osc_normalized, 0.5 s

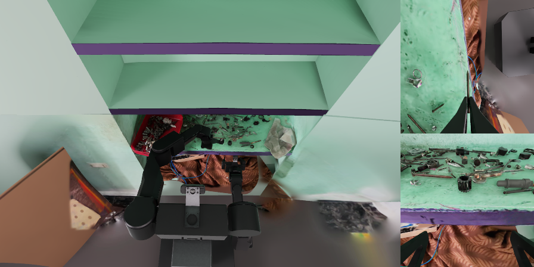R 444 -230 12, 94 1 -34, 1 -100 0, 99. L 515 -75 24, -2 -12 -99, -99 14 1, 3. Camera -166 -35 1258, 54 1 -84, 1 -100 0

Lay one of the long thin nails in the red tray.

[0.000, 0.000, 0.000, 0.000, 0.000, 0.000, -0.99, 0.008, 0.001, 0.006, 0.000, 0.000, 0.000, 1.00]
